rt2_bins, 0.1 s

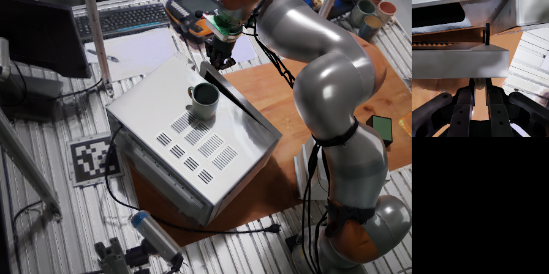R 678 148 222, -4 14 -99, 94 33 1, 15. Camera -66 575 1330, 40 -24 -88, -35 -93 9

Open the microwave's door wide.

0 129 123 128 128 129 125 255
